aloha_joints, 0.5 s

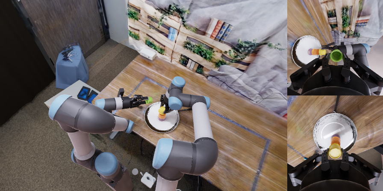R joints -156 -60 83 -106 -77 56, 511 184 138, -19 15 -97, -54 -84 -2, 41. L joints -168 -80 146 -223 -138 294, 427 287 268, 75 -61 -26, 13 -25 96, 46. Camera -93 -58 1262, 46 31 -83, 56 -83 0
[-2.940, -1.398, 2.540, -3.885, -2.413, 5.128, 0.54, -2.724, -1.045, 1.449, -1.855, -1.352, 0.972, 0.49]

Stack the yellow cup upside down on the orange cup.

[-2.940, -1.398, 2.540, -3.885, -2.413, 5.128, 0.44, -2.684, -1.062, 1.499, -1.959, -1.458, 1.023, 0.02]
